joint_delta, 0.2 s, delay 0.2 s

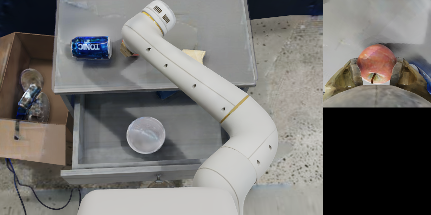R joints 10 24 33 61 -22 73 -178, 699 7 39, 38 14 -91, -58 81 -12, 73. Camera 64 -11 1083, 37 -4 -93, -10 -100 0

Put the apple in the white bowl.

R506479500488509531500485
